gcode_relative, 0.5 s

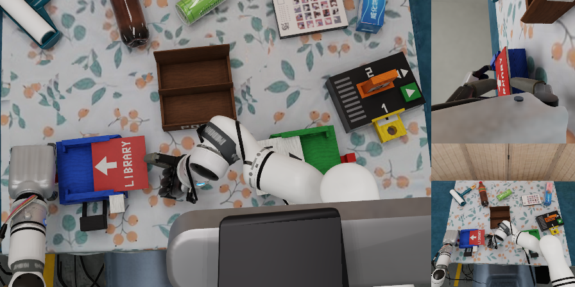R 380 113 65, 47 85 -23, -10 -21 -97, 18, tips -9 82 126, -7 124 133, -14 92 79, -32 91 75, -51 96 71. L 371 313 35, 0 0 -100, 100 4 0, 68, tips -4 54 136, -3 141 145, 8 87 85, 26 89 81, 44 95 78. Camera 203 -7 1102, 19 -1 -98, -8 -100 0

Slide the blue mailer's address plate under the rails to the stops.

T1 G91 G1 X-0.9 Y42.1 Z1.3 A0.1 B0.2 C-0.1 S25.0
T2 G91 G1 X-0.1 Y1.5 Z15.9 A-0.1 B0.1 C-0.1 S75.8
